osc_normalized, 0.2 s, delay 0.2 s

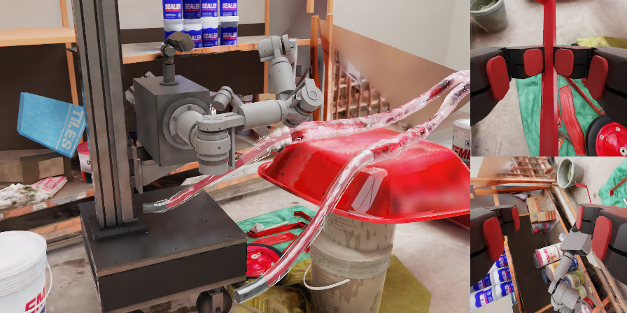R 673 166 846, 51 72 -47, -27 -38 -88, 106. L 764 381 440, 65 -9 -75, -15 -99 -1, 2. Base. Head 0 60. Camera -355 -1510 1218, 39 86 -34, 91 -41 0

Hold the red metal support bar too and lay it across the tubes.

[0.000, 0.000, 0.000, 0.000, 0.000, 0.000, -1.00, -0.048, -0.118, 0.245, -0.008, 0.000, -0.115, 1.00, 0.000, 0.000, 0.000, 0.000, 0.000]
